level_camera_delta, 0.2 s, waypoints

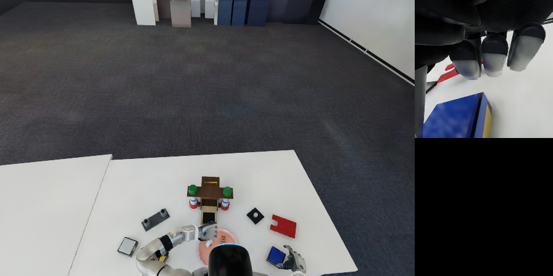R 365 1075 284, -45 85 28, -53 0 -85, 72, tips -22 -51 126, -21 -144 122, -1 -82 78, 13 -84 73, 29 -89 66. L 33 1063 394, 0 95 32, 100 1 -4, 25, tips 21 71 133, 19 108 131, 20 80 82, 32 83 75, 44 86 63. Camera 1125, 2 73 68, 100 -3 0

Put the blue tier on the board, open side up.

R505502493498502498503t500500500i500500500m500500500 L500500500500500500505t500501500i500500500
